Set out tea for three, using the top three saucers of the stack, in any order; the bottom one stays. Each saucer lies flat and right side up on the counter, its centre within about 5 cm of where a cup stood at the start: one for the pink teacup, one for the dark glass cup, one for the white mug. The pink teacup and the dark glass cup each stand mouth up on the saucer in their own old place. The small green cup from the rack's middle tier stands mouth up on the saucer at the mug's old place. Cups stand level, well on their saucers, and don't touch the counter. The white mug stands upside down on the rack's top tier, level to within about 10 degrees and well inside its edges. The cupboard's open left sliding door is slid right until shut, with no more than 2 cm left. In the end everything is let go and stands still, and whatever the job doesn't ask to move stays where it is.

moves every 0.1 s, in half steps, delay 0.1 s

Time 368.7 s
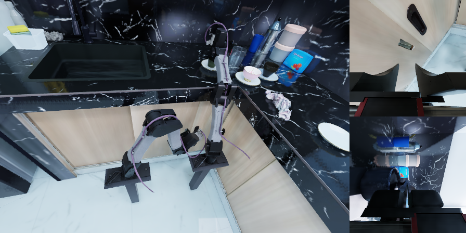C546 R606575490571501570500400502000 L533699396527545585560561449049

R494518517496496496500
R494518517494496497500
R494524517492494497500
R494522517492496497500
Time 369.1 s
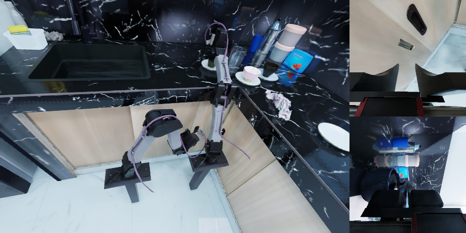C546 R605575491571500570500400500000 L533699396527545585560561449049

R496522516492496497500
R495516513494496497500
R495516513494496497500
R495516513494496499500
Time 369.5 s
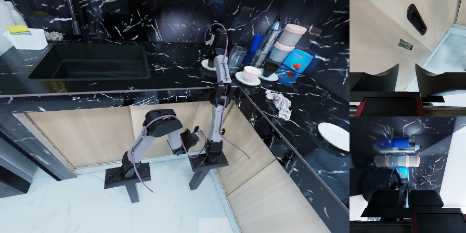C546 R605576491571500570499400501000 L533699396527545585560561449049

R495506507496496498500
R496502504
R498502502
hold
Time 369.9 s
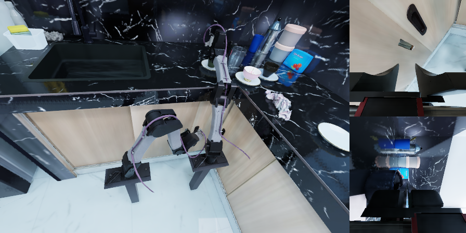C546 R605577492570501571498400503000 L533699396527545585560561449049

hold
hold
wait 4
R502492498
R502488496504498498500
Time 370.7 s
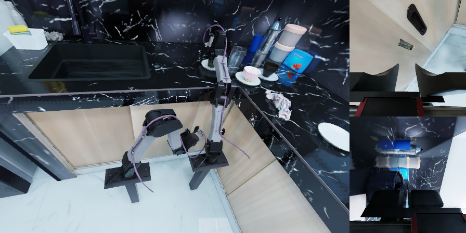C546 R605578493570502572498400504000 L533699396527545585560561449049

R501474494508496497500
R501466492508494495500
R503458486510496495500
R504458484510498497500
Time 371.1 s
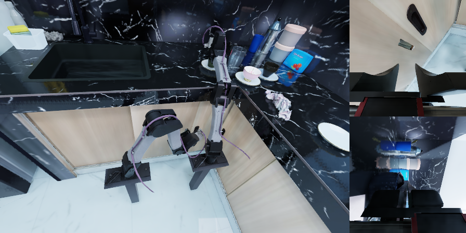C546 R604579494568501573497400504000 L533699396527545585560561449049

R510462479508500497500
R514462477508502499500
R518462476508504499500
R522462474508506501500
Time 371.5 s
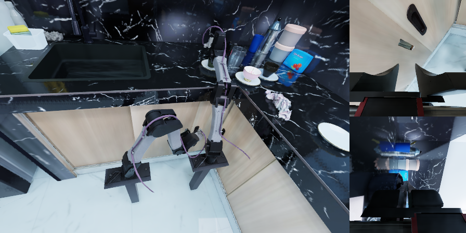C546 R604578495567500574496400504000 L533699396527545585560561449049

R524462474508508501500
R526458474510508501500
R528464475510510501500
R526478481508508501500
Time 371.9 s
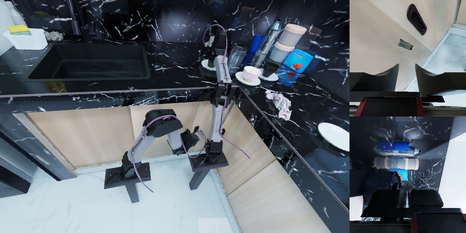C546 R604576493568500574496400504000 L533699396527545585560561449049

R523482486506508501500
R519484488506508501500
R519484488506506501500
R517490492506506501500
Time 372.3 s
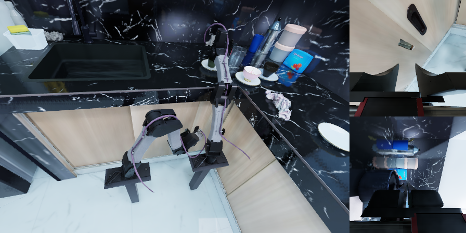C546 R605574492568500573496400503000 L533699396527545585560561449049

R518496494504506500500
R516496495504506500500
R510496497
R504500500
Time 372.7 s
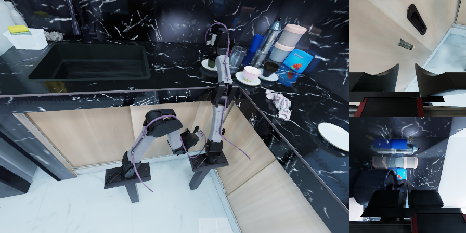C546 R607573491569498572496400502000 L533699396527545585560561449049

hold
hold
hold
hold
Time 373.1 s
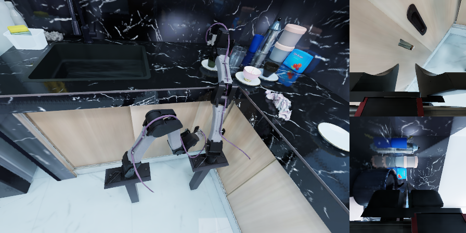C546 R607574491570499572496400502000 L533699396527545585560561449049

hold
hold
hold
hold
